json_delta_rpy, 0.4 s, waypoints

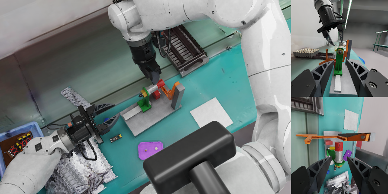R 380 -114 201, -43 -3 -90, -90 -9 43, 43. L 350 31 157, 8 -100 -1, -99 -8 10, 42. Camera 37 84 1071, 31 -17 -93, -48 -88 0

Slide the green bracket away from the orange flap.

{"right": {"position": {"x": -22.1, "y": -0.6, "z": -47.8}, "rotation": {"roll": -0.9, "pitch": 0.7, "yaw": 0.0}, "grip": 0.46}, "left": {"position": {"x": -1.0, "y": -2.0, "z": 0.0}, "rotation": {"roll": -0.8, "pitch": 0.4, "yaw": 0.7}}}
